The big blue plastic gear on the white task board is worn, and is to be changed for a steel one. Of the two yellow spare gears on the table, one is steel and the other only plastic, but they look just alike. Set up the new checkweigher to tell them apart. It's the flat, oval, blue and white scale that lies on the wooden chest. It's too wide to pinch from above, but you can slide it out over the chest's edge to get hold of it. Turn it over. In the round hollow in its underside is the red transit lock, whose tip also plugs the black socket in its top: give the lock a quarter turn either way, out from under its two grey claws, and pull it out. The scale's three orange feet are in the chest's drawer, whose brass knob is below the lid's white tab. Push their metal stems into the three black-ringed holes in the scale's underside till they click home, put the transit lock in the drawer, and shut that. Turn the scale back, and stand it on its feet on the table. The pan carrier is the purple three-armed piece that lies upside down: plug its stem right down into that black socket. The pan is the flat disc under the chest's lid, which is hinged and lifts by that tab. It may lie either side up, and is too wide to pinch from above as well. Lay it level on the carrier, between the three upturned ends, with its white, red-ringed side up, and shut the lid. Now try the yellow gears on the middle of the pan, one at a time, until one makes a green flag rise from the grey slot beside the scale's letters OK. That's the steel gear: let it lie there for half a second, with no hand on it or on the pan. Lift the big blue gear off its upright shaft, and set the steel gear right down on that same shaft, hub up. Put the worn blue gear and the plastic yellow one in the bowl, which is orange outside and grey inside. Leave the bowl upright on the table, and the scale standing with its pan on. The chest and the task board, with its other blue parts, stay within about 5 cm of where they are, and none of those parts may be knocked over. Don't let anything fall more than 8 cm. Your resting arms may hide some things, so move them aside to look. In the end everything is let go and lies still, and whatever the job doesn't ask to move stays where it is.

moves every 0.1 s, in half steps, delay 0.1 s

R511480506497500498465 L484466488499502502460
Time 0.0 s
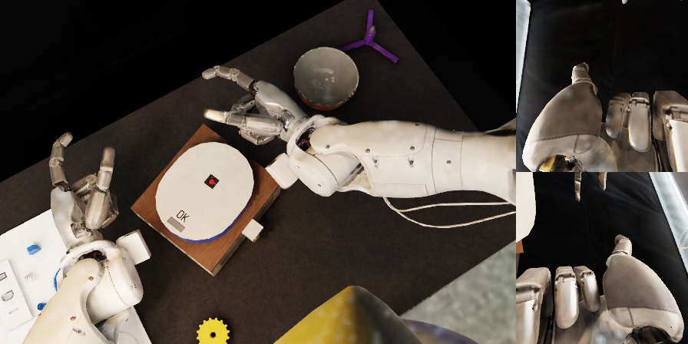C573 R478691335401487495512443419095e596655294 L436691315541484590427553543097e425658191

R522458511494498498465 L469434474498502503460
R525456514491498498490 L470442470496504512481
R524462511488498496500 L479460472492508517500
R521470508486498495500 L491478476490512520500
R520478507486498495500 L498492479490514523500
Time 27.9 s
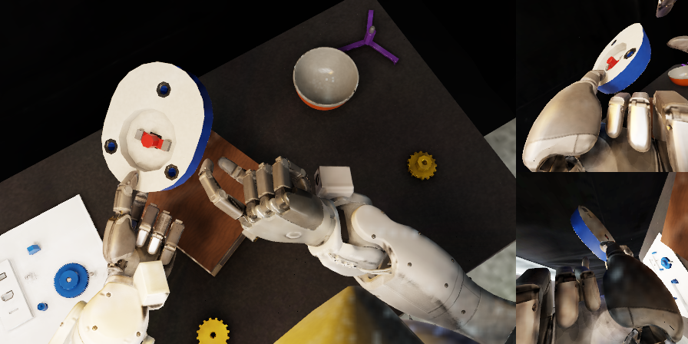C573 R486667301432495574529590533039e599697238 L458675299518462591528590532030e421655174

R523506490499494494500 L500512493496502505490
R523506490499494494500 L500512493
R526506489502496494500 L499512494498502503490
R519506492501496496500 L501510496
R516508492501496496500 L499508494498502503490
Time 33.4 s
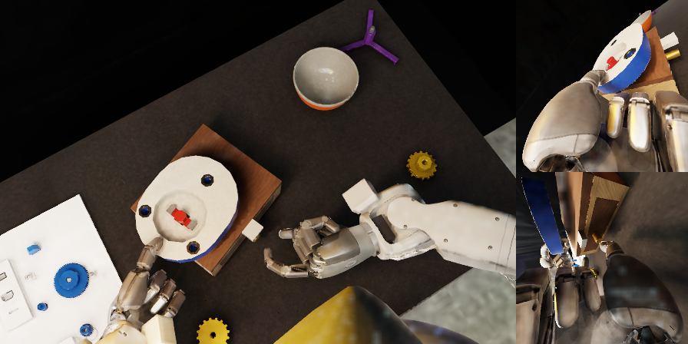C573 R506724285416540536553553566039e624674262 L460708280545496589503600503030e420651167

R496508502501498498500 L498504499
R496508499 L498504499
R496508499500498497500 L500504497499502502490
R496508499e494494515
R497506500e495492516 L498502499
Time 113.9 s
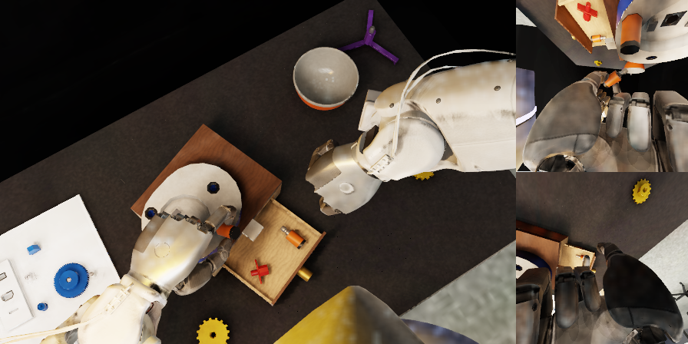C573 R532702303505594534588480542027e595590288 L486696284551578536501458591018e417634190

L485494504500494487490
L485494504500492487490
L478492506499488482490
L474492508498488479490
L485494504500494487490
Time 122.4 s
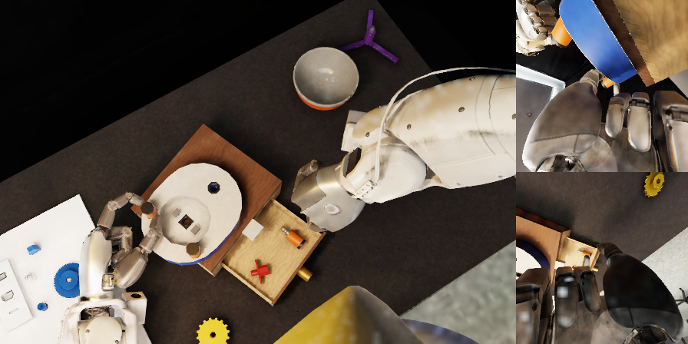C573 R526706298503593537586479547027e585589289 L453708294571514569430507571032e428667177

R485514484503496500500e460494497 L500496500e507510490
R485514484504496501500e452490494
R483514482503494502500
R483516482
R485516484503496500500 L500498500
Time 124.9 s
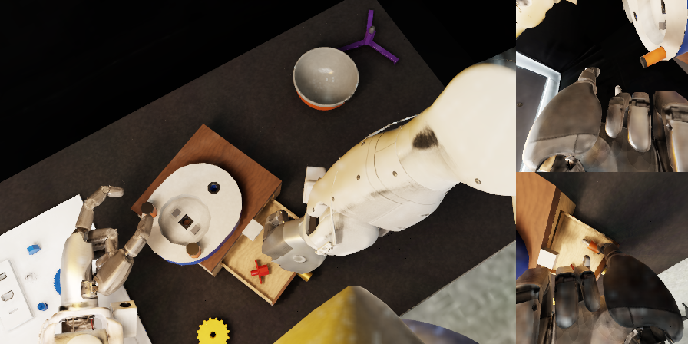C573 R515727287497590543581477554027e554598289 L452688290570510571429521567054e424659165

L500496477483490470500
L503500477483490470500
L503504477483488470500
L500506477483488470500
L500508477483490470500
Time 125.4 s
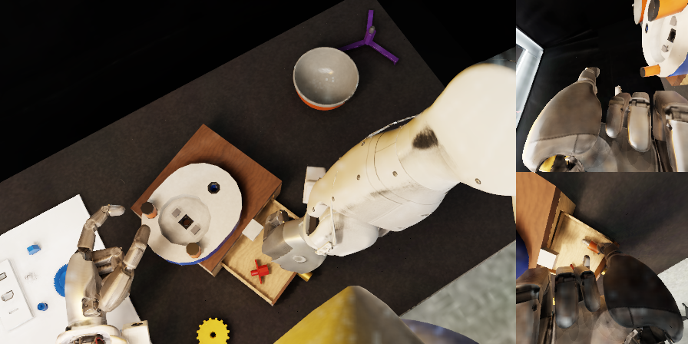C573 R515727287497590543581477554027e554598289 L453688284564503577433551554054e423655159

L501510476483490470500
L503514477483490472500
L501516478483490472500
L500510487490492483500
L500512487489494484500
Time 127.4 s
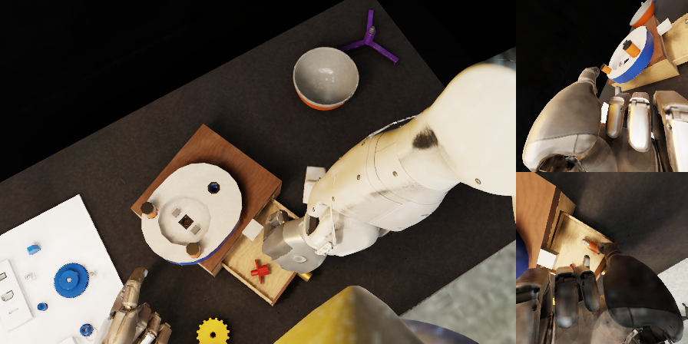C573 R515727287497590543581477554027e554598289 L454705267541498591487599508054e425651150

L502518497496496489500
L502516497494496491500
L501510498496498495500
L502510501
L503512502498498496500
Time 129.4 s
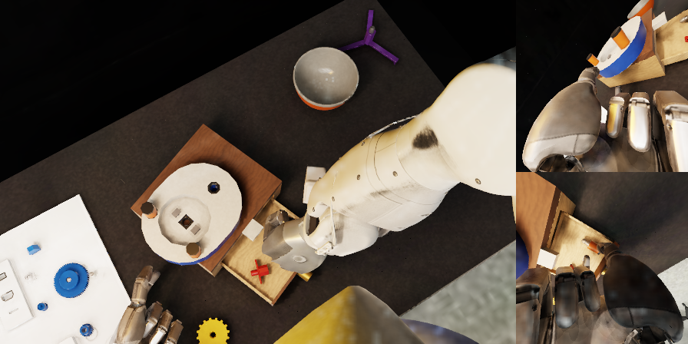C573 R515727287497590543581477554027e554598289 L456715269536500593499600501054e427658152

hold
hold
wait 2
R500504500
R500506500
R500508500502498501500
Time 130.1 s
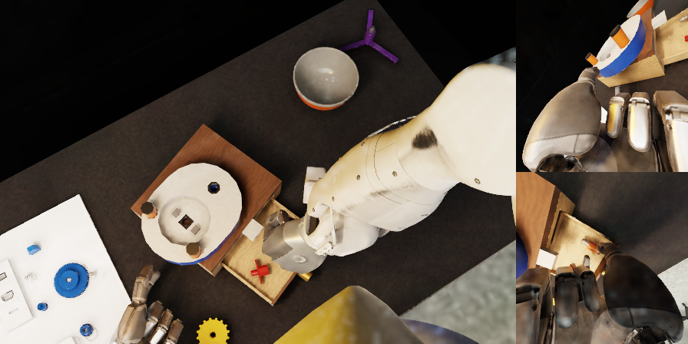C573 R515727287497590543581477554027e554599289 L456716269536500593500600500054e427659153

R500508500
R500508500
R500508500
R500506500
R500506500
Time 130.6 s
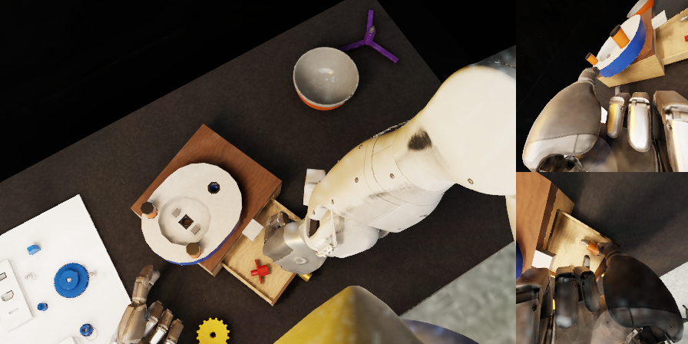C573 R515729287496590544581477554027e554600290 L456716269536500593500600500054e427659153

R500506500
R500506500
R500508500
R500508500
R500506500
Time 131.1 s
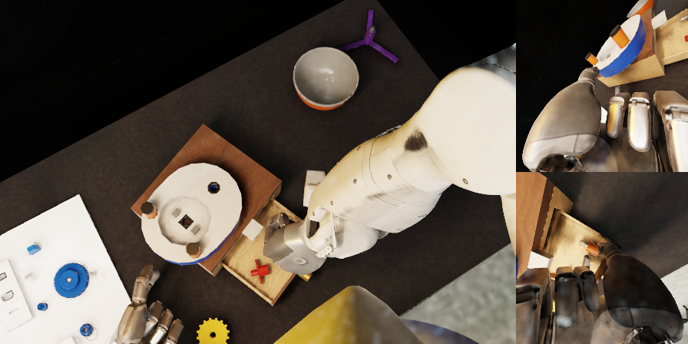C573 R515731287496590544581477554027e553602290 L456716269536500593500600500054e427659153

R500506500
R500506500
R500506500
R500506500
R501506498
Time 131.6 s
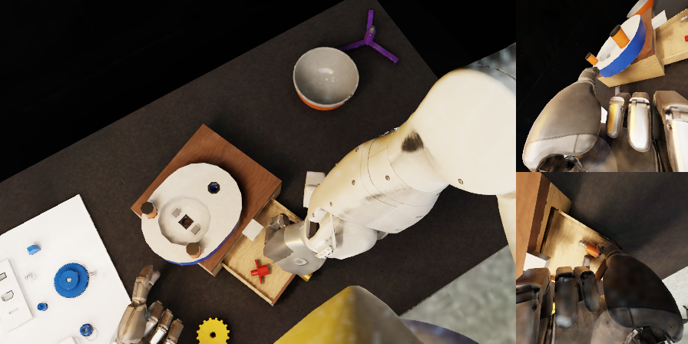C573 R516732287496590544581477554027e553603291 L456716269536500593500600500054e427659153

R501506498
R502506501
R502506501
R501508498
R500506500
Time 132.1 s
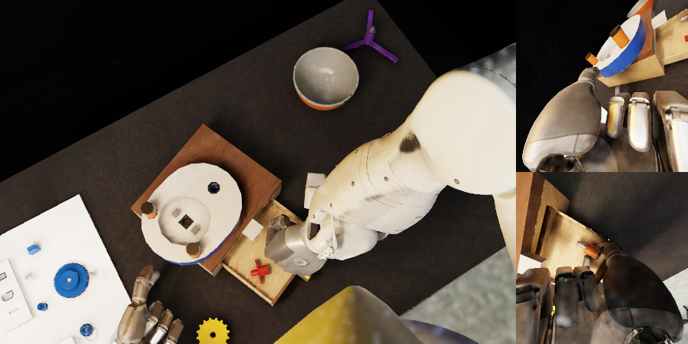C573 R516734287496590544581477554027e552604291 L456716269536500593500600500054e427659153

hold
hold
hold
hold
R501502498499500502473
R501500498499500502473
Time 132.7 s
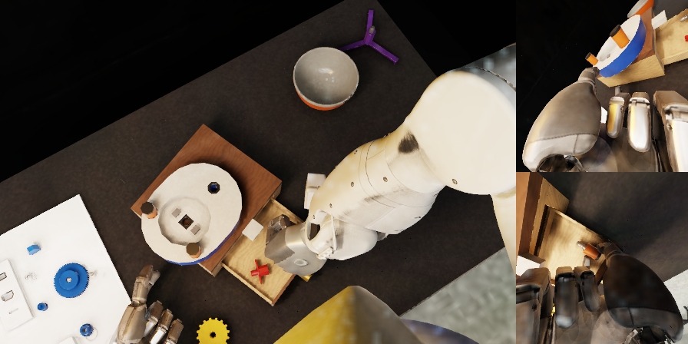C573 R516734287496590544581477554023e552605291 L456716269536500593500600500054e427659153

R500500500497500500482
R500500500497500500482
R497482500500502500482
R496466499
R496452502
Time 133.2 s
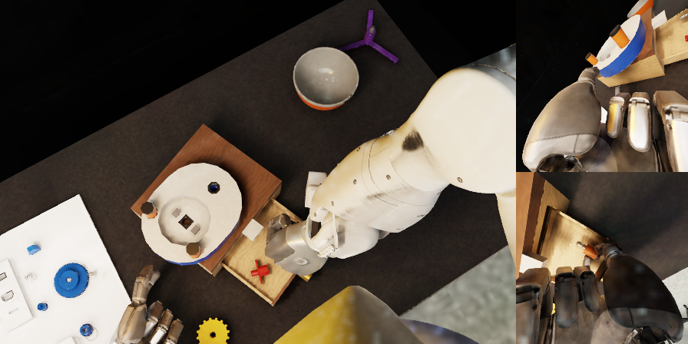C573 R516732287496590543581478554020e554603291 L456716269536500593500600500054e427659153

R497442500
R497428500
R499418502
R499452502
R499488502
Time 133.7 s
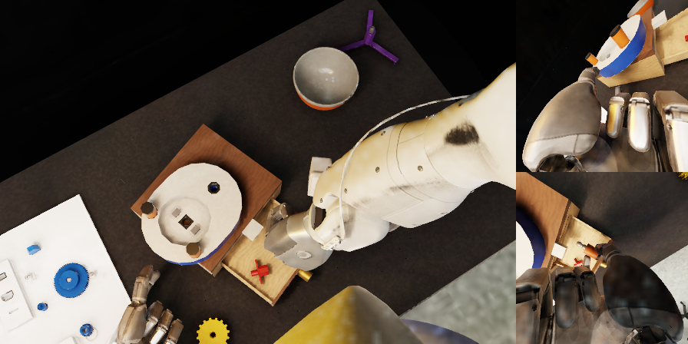C573 R516715287496590543581478554020e560589286 L456716269536500593500600500054e427659153

hold
hold
R500494493e512500504
R499478482e546498512
R498456473498498499490e581498519
R499436472e604502518
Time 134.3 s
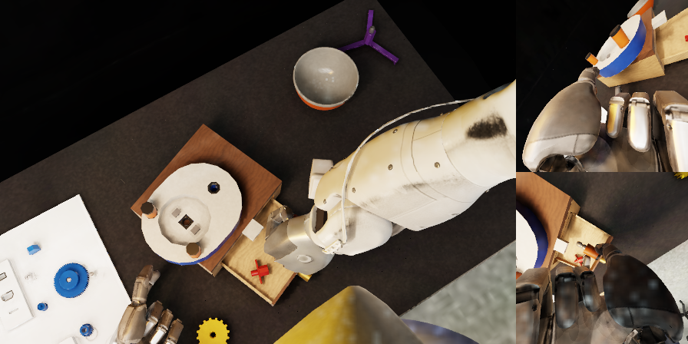C573 R516711284497590543581477554020e567588287 L456716269536500593500600500054e427659153

R501428478e610508513
R504434485503502502490e595512507
R503456492e562510501
R501482498e524504501
hold
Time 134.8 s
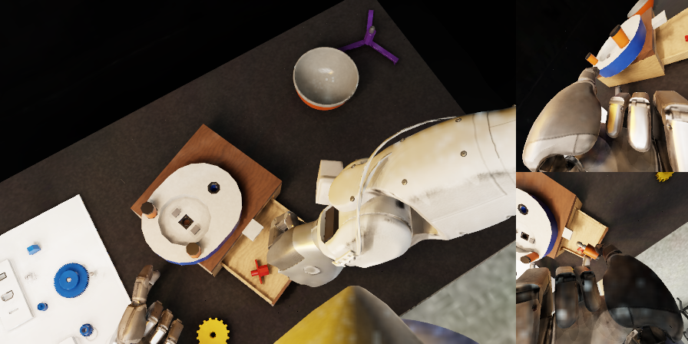C573 R516696279496590543581478554020e588590289 L456716269536500593500600500054e427659153

hold
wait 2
R496500499499502502490e499504502
R486502499494508501490e497512508
R474506498486516502490e492526517
R462510497479522502490e490538523
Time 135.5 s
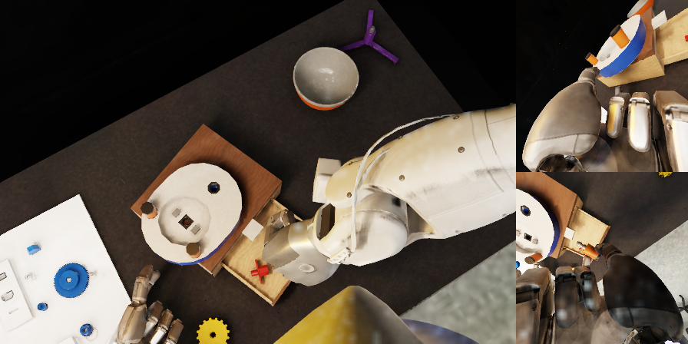C573 R514697279497591540584480551020e588593291 L456716269536500593500600500054e427659153

R450510493472528501490e487550528
R443512489465532503490e487562530
R437510490458538503490e488572529
R434508491450542503490e491580526
R435504493445546503490e493586522
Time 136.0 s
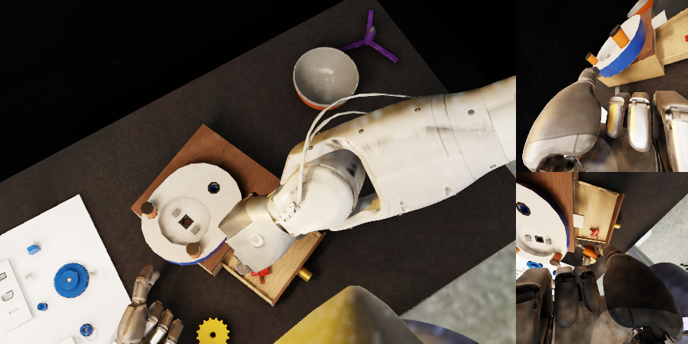C573 R499699277502600508596496527020e585608298 L456716269536500593500600500054e427659153

R434500501439548501490e498592516
R437498510433550502490e500596510
R446498522430552502490e506594502
R456500535432550504490e511592496
R465500549432550504490e513588490
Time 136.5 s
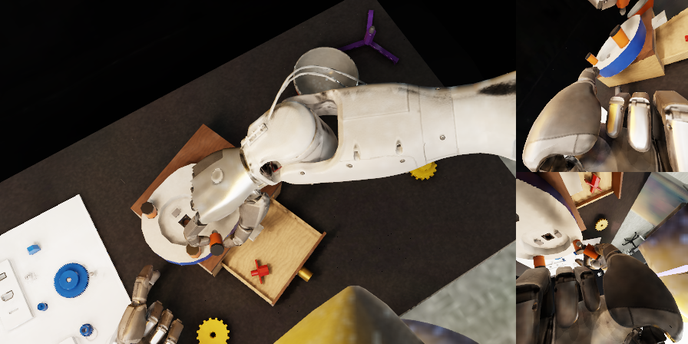C573 R482697280489586451598501480020e585632301 L456716269536500593500600500054e427659153

R480504560434548505490e516580485
R492510567440544507490e519572482
R502514570445540506490e518564479
R511516566454536505490e517552480
R516518555464530505490e516540482
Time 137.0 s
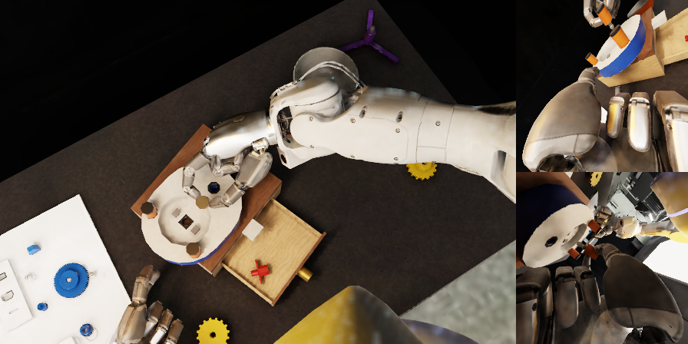C573 R478699298457547423582484445020e589652297 L456716269536500593500600500054e427659153

R516514542474522505490e512530487
R509510524485512504490e506516492
R504504508494504501490e502506497
hold
hold
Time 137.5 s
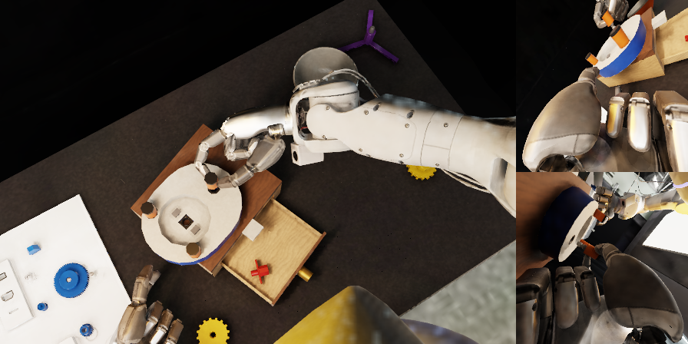C573 R480701305445532423574476437020e592658294 L456716269536500593500600500054e427659153

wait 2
R500504500
R499508502498500499490
R497510500
R498508499496500499490
R500508500
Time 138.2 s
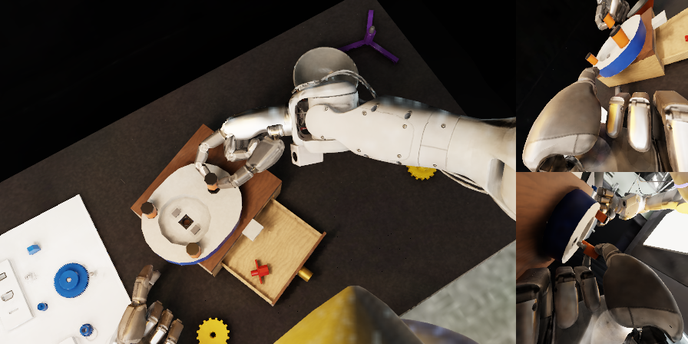C573 R480703306446532422574475438020e591658294 L456716269536500593500600500054e427659153

R500508500
R498510499
R498510499e498516493
R500506500e500516493
R500506500
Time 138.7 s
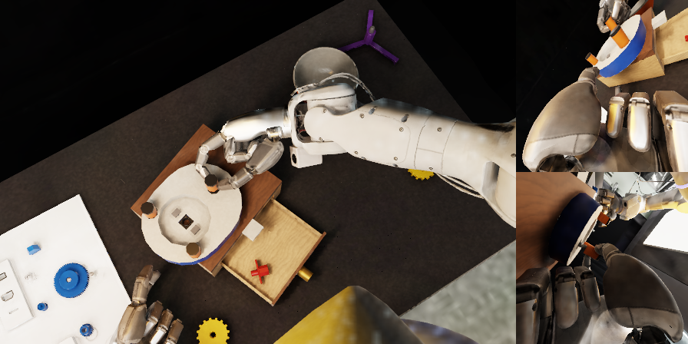C573 R480705305446531422574474438020e590660293 L456716269536500593500600500054e427659153

R500506500
R500506500
R500506500503500500490
R500506500504498498490
R500506500
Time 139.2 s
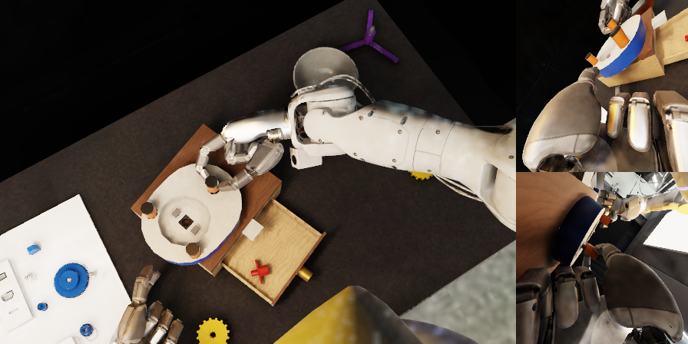C573 R480706305446532422574474438020e590661292 L456716269536500593500600500054e427659153

R500506500504500495490
R500508500505500496490
R499504502504498498490e499510494
R499506502e498514493
R500508500
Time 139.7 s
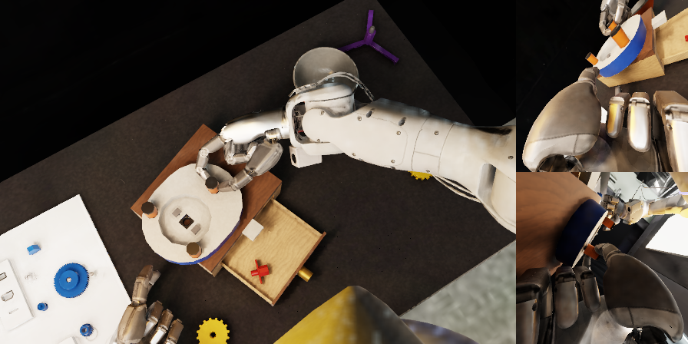C573 R480708306448536423574474438019e589662292 L456716269536500593500600500054e427659153

R500506500
R500506500
R500510500
R500508500
R501508498
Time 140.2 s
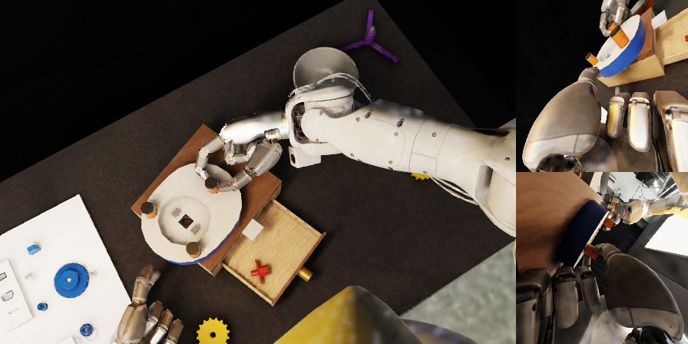C573 R480708306448535422575475438019e589663292 L456716269536500593500600500054e427659153

R503508500
R503508500
R501508498
R501508498
R503508500
R502508501
R501508498
R503508500501502498517
R503508500501502498517
R501508498500500497513
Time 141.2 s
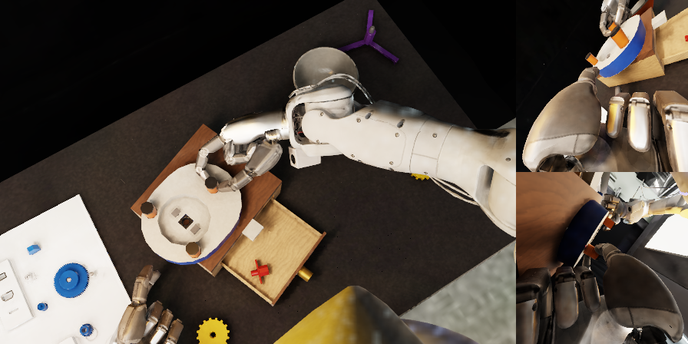C573 R480709306447536423574475438025e589663292 L456716269536500593500600500054e427659153

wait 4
R500500500
hold
R500466500
R498434499
R499416502500500500475
